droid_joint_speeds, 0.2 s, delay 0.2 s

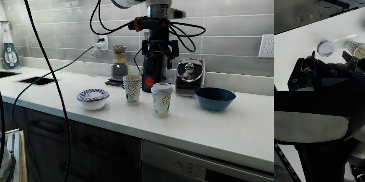R joints -5 7 0 -115 -1 124 -19, 587 -56 210, 3 -1 -100, -26 97 -2, 88. Camera 158 -575 357, 50 80 -34, 84 -54 -2

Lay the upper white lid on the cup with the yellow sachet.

[-0.01, 0.00, 0.01, 0.00, 0.00, -0.01, 0.00, 0.00]
